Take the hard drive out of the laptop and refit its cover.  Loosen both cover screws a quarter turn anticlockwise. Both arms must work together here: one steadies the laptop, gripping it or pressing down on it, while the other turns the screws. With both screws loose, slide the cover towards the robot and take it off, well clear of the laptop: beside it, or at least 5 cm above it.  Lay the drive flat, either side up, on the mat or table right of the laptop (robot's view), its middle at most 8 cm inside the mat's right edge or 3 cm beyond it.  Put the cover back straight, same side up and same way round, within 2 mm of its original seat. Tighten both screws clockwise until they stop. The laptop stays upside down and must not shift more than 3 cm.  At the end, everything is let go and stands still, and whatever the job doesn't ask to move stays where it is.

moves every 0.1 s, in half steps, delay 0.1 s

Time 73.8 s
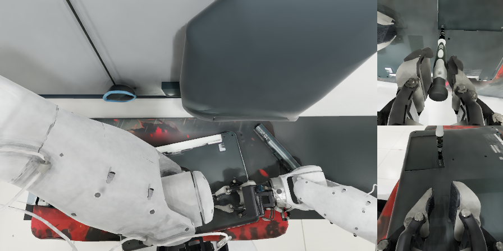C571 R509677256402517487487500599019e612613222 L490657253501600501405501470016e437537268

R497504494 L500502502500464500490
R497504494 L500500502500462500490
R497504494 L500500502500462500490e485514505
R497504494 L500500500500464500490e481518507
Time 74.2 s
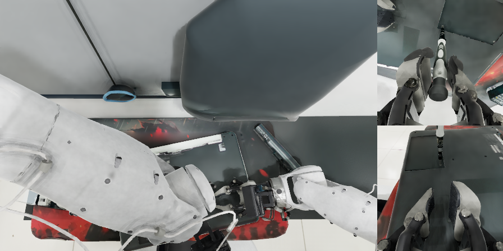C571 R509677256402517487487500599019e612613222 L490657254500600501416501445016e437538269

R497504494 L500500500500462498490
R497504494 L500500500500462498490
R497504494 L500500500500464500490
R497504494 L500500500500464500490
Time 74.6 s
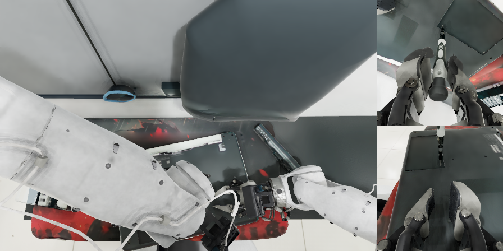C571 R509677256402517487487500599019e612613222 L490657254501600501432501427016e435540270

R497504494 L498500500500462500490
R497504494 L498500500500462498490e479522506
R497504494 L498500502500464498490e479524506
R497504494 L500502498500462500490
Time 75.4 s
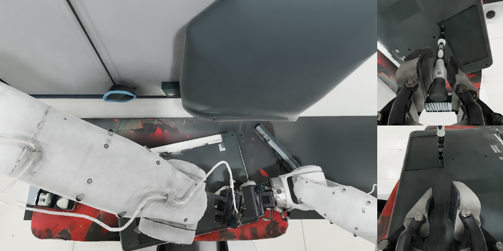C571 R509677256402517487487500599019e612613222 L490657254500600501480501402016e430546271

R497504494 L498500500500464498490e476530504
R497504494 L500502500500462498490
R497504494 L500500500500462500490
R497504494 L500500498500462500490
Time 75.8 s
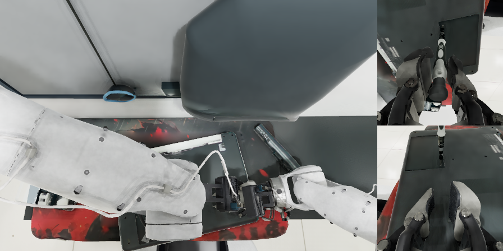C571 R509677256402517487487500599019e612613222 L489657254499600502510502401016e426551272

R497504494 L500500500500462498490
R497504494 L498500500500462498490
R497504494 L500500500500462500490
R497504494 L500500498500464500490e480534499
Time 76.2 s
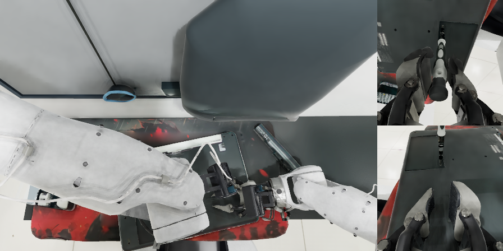C571 R509677256402517487487500599019e612613222 L489657254499600501537502407016e424555272

R497504494 L500502500500462498490e478536500
R497504494 L500502498500478498490
R497504494 L500500498500494500490
R497504494
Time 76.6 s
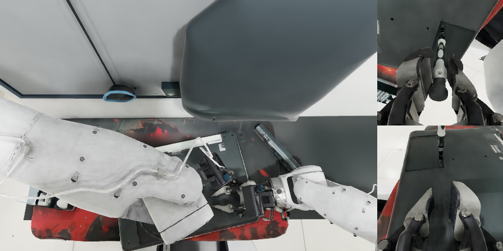C571 R509677256402517487487500599019e612613222 L489657254499600501552501414016e422559272

R497504494
R497504494
R497504494
R497504494
R497504494
R497504494
R497504494
R497504494
R497504494
R497504494
R497504494 L501502496
R497504494 L503502491
R497504494 L502502487
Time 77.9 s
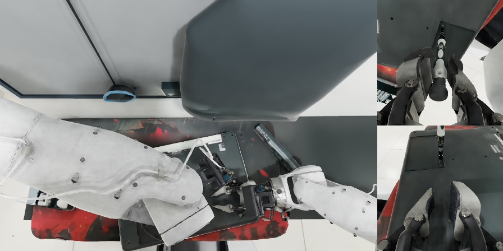C571 R509677256402517487487500599019e612613222 L489657254499600502552502415016e422559272

R497504494 L503502483
R497504494 L503502483
R497504494 L503502481
R497504494 L503502481
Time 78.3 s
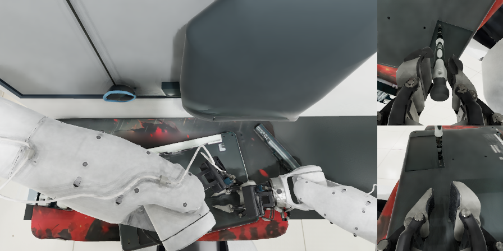C571 R509677256402517487487500599019e612613222 L490657252499600502552503415016e423559272

R497504494 L502502479
R497504494 L502502479496502499490
R497504494 L502502479e508492501
R497504494 L501500484e513488502
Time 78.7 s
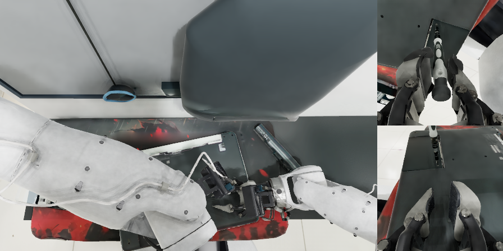C571 R509677256402517487487500599019e612613222 L491657248500600501552501415016e424560272

R497504494 L500500488
R497504494 L499500492
R497504494 L500500498500510500490
R497504494 L500500500500518500490
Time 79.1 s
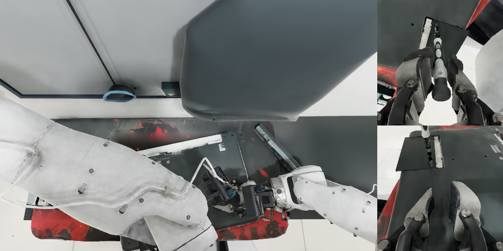C571 R509677256402517487487500599019e612613222 L491657246500600500549500413016e426558273

R497504494 L498500502500524502490
R497504494 L499500504500524502490
R497504494 L499498504500514500490
R497504494 L499496504
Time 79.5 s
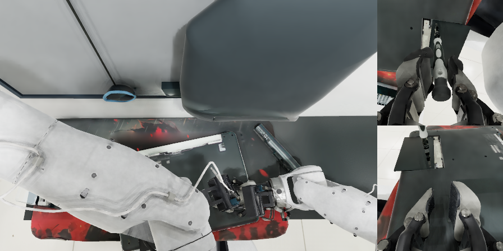C571 R509677256402517487487500599019e612613222 L491657246500600500537500407016e427556273

R497504494 L501490504e504484497
R497504494 L501486504e504480497
R497504494 L501490506
R497504494 L501496504
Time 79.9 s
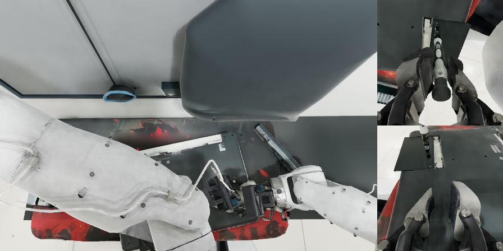C571 R509677256402517487487500599019e612613222 L491656246500600500536500407016e427553272

R497504494
R497504494
R497504494
R497504494
R497504494
R497504494
R497504494
R497504494
R497504494
R497504494
R497504494
R497504494 L492488512
R497504494 L486476523
R497504494 L463476531
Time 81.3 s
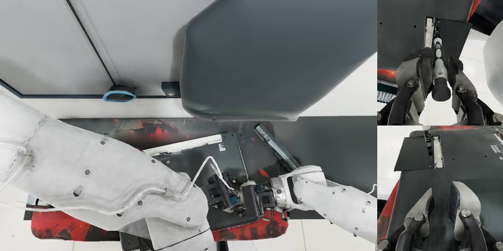C571 R509677256402517487487500599019e612613222 L489653249500600500536500407016e424551271

R497504494 L442484530
R497504494 L443492524
R499500496 L443494520
R501496496 L435494522
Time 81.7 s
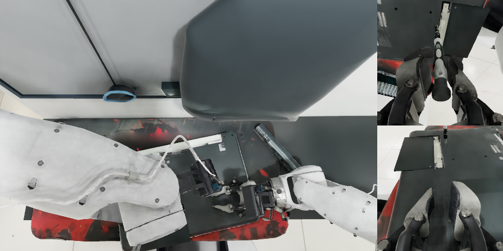C571 R509677256402517487487499599019e612613222 L479650254501600500535500406016e413546266

R504492497 L427494525
R506488499 L427494525e424496458
R504486499 L427494525e425502454
R502482500 L429494523
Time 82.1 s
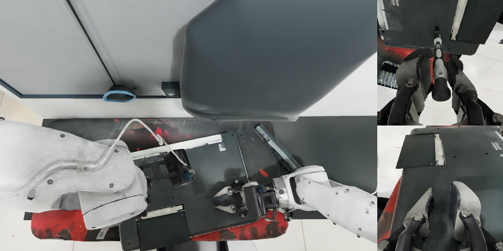C571 R511677256403519487487500599019e613612221 L465649259500600500535500406016e399544259

R498478502 L429494525
R498478502 L430494526
R498478502 L429494525
R494482499501500496500e509484507 L427492525500496502490
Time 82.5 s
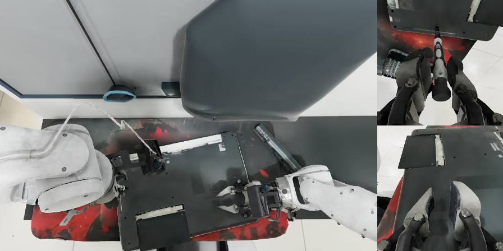C571 R512675256403519487487500599019e615610221 L453648263500600500535500406016e388543249

R487484496503500491500e511482506 L427492525500492502490e442522435
R484484493503498493500 L433494524502492500490e449528438
R476488488502498487510 L436496517500488498490
R469490487504498479510 L429494514498484500490
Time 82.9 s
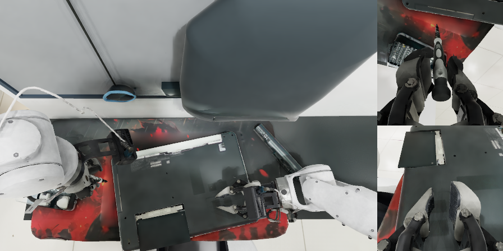C571 R511676255405529488487500599022e617607221 L438646267500600499539499408016e377547236

R469484487505498485507 L441494512500486500490
R467484487505498483508 L441494508498480500490
R463492484506498475507 L432494504496474499490
R465484488505498485505 L448496505498480498490e477530449
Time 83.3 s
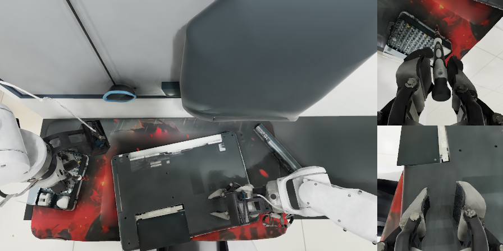C571 R507677253411545488487499599033e618606221 L427645269500600498549498413016e371551226

R463484486505498485508 L447496501498476498490
R460494483506500475508 L437494497498468498490
R462484482504498485505 L453496500498476500490
R462484480504496485508 L453496500498476498490
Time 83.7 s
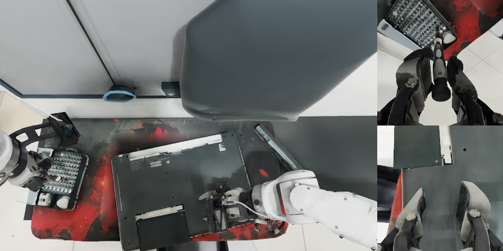C571 R502677251420560491487497599042e616607223 L416644269502600496563496423016e367557214

R462494482506498475507 L437494497496470499490
R460484481504496487505 L451496498498476498490
R462486480504496485508 L453496500498476498490
R462496480505498473507 L439494498496468499490
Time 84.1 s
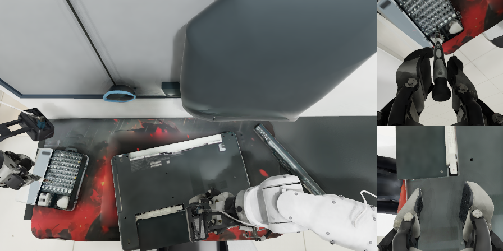C571 R498678249431572493486496599050e612611226 L406643268503600494575494435016e366563206

R460484479504496485505e462534515 L451496500498476500490
R460486479504496485508e454538516 L482498501500490500490
R462496478506498475507
R446488471505496473511
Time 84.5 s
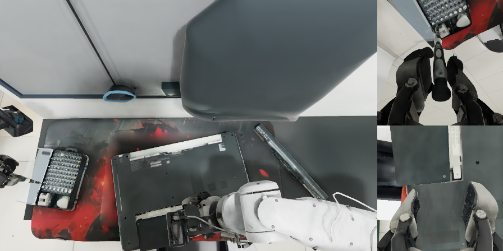C571 R492679246449586497485495599062e600619232 L399642268505600493583492444016e366566202

R449490472507496470508
R447494475507496468512
R449496474507496468508
R462492482504496485505e429494549
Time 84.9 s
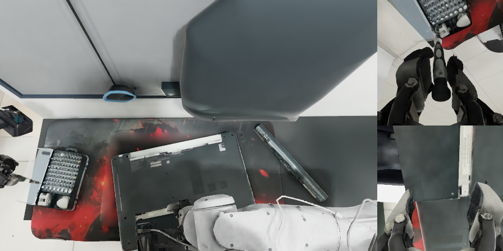C571 R486680243470595500484495599073e584625239 L399642268504600493583493445016e366566202

R467494485504496487508e438482551
R474498492506496479507
R467496483505496481505
R481494495504496489500
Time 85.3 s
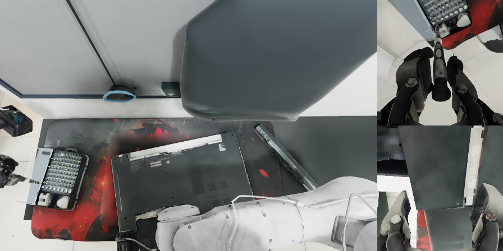C571 R480680239485599502483495598082e568621250 L399642268504600493583493445016e366566202

R485496496505496491507e457458542
R484498493503496491507e450456539
R481496495505494491505
R485496495503498491500
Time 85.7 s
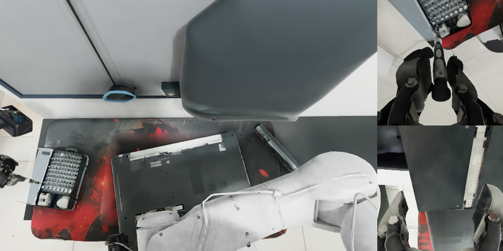C571 R478680239493600505481494598089e557613259 L399642268504600493583493445016e366566202

R484498489501498492500e451466521
R484498493503498491500e449460521
R485498496505496493500
R491496495
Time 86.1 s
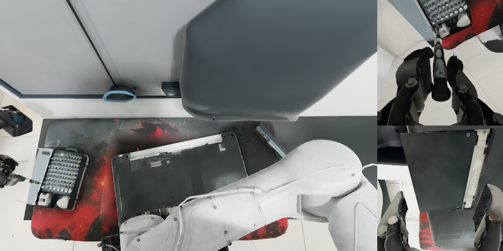C571 R476680238499600506481494598089e550608262 L399642268504600493583493445016e366566202

R495498493e491488506 Le500490502
R497498492e495490505 Le500490502
R495496495
R495496495
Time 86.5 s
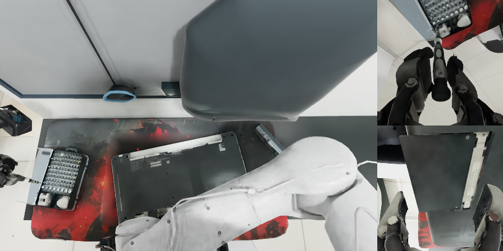C571 R476680238500600507480493598089e548606262 L399642267504600493583492445016e366565202

R495496493
R495498493
R497498496
hold
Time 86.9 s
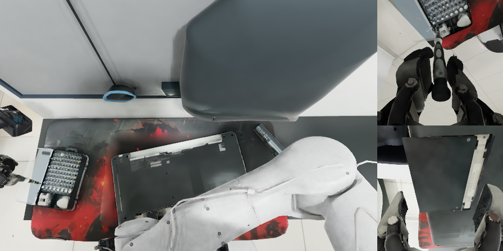C571 R476680238499600506480494598089e548606262 L399642268504600493583493445016e366565202

hold
hold
hold
R502512500498502500500
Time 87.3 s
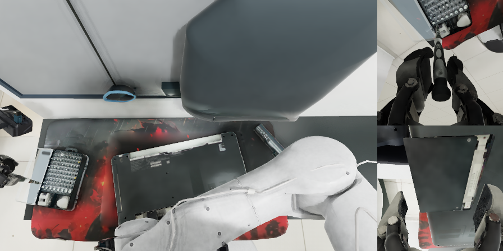C571 R476680237499600506480494598089e548606262 L399642268504600493583493445016e366565202

R504522499496502499500
R506520499e496480511
R506518499e491470516
R505516507500502500500
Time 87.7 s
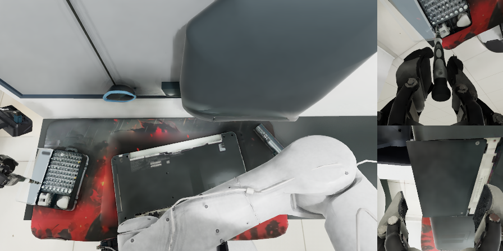C571 R476683236499600503480497598089e548605263 L399642268504600493583493445016e366565202

R507516505
R505512503e490476510
R502512500e484468513
R501510508
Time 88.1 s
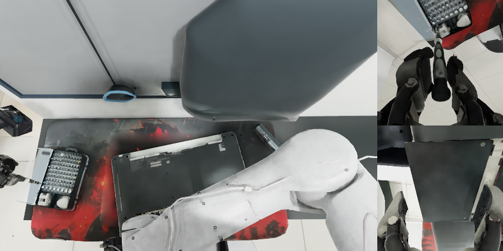C571 R477686236499600502481498598089e546601265 L399642268504600493583493445016e366565202

R503508506
R501508504
R500508502e487480506
R500508502e485476507
